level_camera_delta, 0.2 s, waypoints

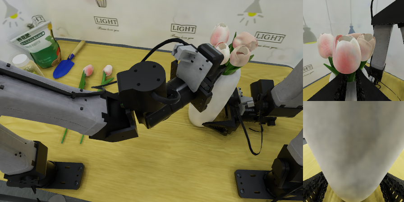R 160 505 287, -99 6 9, 9 1 100, 87. L 134 283 269, 82 -6 56, 57 4 -82, 16. Camera 544, -2 84 55, 100 3 0

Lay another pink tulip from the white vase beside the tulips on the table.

R500496499501499502494 L499498500500499500491
